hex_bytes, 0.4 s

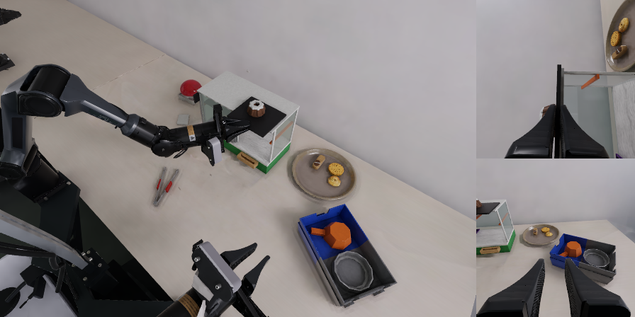R 33 471 155, 70 25 66, 68 1 -73, 23. L 17 500 513, 96 0 27, 0 100 1, 5. Camera 698, 0 78 63, 100 0 0

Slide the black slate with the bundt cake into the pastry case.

800800800800800800C248F17C56E27F07F57EAFFF
